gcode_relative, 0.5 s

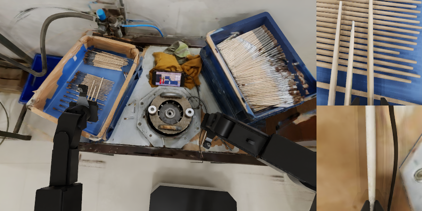R 635 55 22, 6 3 -100, 33 94 5, 3. L 662 557 152, 62 -4 -78, -7 -100 -1, 16. Base. Camera 457 282 886, 29 2 -96, 9 -100 1

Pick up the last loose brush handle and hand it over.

T1 G91 G1 X-3.4 Y10.6 Z59.2 A4.9 B-6.4 C-5.0 S0.0
T2 G91 G1 X-0.1 Y-5.8 Z41.6 A0.1 B0.7 C0.0 S21.4
